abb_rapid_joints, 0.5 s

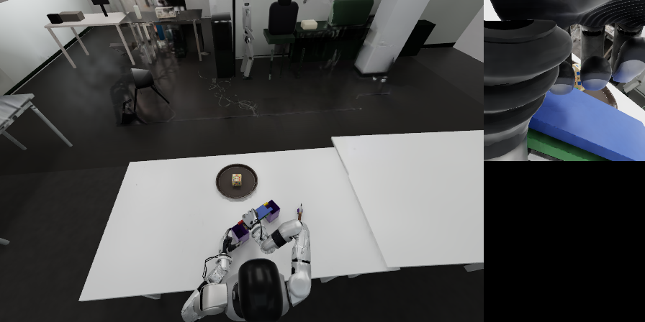R joints -90 -31 109 -34 -15 82 25, 315 -15 119, 27 -27 -92, -83 -55 -8, 66, tips -13 -64 134, -13 -144 130, 4 -79 86, 19 -84 84, 33 -87 74. L joints 12 34 -38 -34 -8 34 36, 264 68 60, 46 -80 -39, 87 50 -1, 69, tips -18 59 138, -20 143 131, -1 79 85, 14 83 83, 28 83 77. Camera -73 42 1062, 64 -2 -77, -6 -100 -2
T_ROB_R: MoveAbsJ [-89.9,-31.0,109.4,-34.3,-14.9,82.2,25.2], vmax, fine, tool0;
T_ROB_R: g_MoveTo 65.9;
T_ROB_R: Set_thumb [-12.7,-63.5,134.5];
T_ROB_R: Set_index [-13.0,-144.4,129.7];
T_ROB_R: Set_middle [3.8,-79.4,85.9];
T_ROB_R: Set_ring [18.6,-83.6,83.7];
T_ROB_R: Set_little [33.3,-87.4,73.7];
T_ROB_L: MoveAbsJ [12.2,34.1,-38.1,-33.5,-8.4,34.2,35.8], vmax, fine, tool0;
T_ROB_L: g_MoveTo 69.4;
T_ROB_L: Set_thumb [-18.2,59.1,137.8];
T_ROB_L: Set_index [-20.3,143.1,131.4];
T_ROB_L: Set_middle [-1.0,79.2,85.1];
T_ROB_L: Set_ring [13.9,82.6,83.2];
T_ROB_L: Set_little [28.3,82.8,76.7];

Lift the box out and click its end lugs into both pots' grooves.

T_ROB_R: MoveAbsJ [-90.6,-31.9,108.7,-34.3,-14.3,83.0,25.3], vmax, fine, tool0;
T_ROB_R: g_MoveTo 70.2;
T_ROB_R: Set_thumb [-12.7,-63.4,134.5];
T_ROB_R: Set_middle [3.8,-79.4,86.0];
T_ROB_R: Set_ring [18.6,-83.6,83.9];
T_ROB_L: MoveAbsJ [12.2,34.1,-38.1,-33.7,-8.4,35.1,36.0], vmax, fine, tool0;
T_ROB_L: g_MoveTo 27.2;
T_ROB_L: Set_thumb [-18.3,58.4,137.8];
T_ROB_L: Set_index [-20.1,142.5,131.7];
